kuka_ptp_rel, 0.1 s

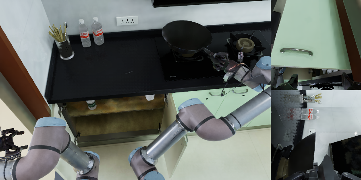R joints 22 -46 26 20 -15 -90, 588 -583 194, 80 60 0, 0 0 100, 16. L joints -6 -102 -88 -139 66 167, 275 469 0, 33 -82 -47, 93 37 0, 87. Camera -262 -51 1083, 59 -7 -80, -11 -99 0

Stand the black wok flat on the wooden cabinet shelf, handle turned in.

R: PTP_REL {A1 -0.03, A2 -0.24, A3 -0.19, A4 0.45, A5 -0.03, A6 0.00}
R: GRIP(0.2)
L: GRIP(87.6)
